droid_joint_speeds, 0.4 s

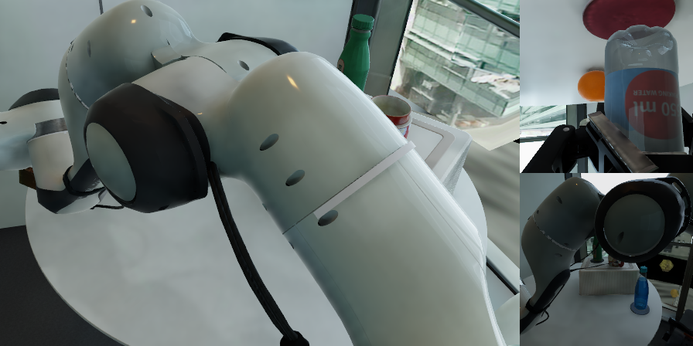R joints 39 61 -1 -70 -76 126 124, 738 366 98, 73 -44 -52, 54 84 5, 63. Camera -123 217 702, 77 -14 -62, -12 -99 8

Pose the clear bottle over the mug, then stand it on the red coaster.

[0.00, 0.06, -0.01, 0.04, -0.01, 0.00, 0.03, 0.74]
